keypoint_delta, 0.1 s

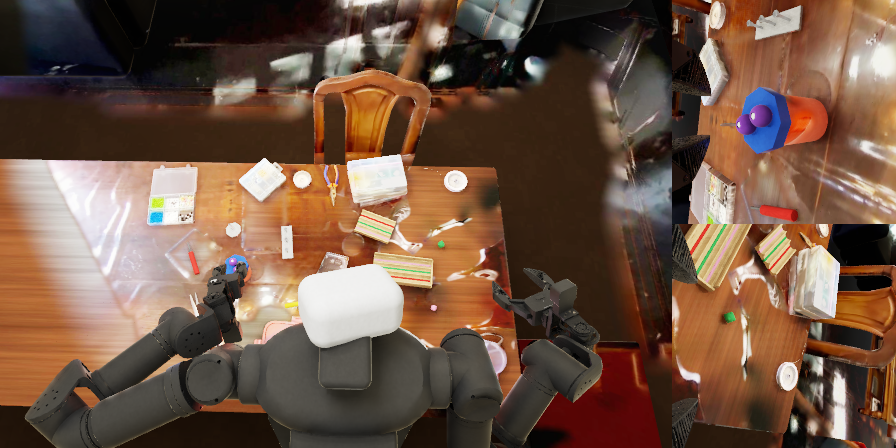R 457 1113 267, -30 58 76, 93 1 36, 92. L -314 1173 309, -12 76 64, -98 0 -18, 33. Camera 1345, -1 94 35, 100 1 0

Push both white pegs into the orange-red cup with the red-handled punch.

L493503503497501499505501501
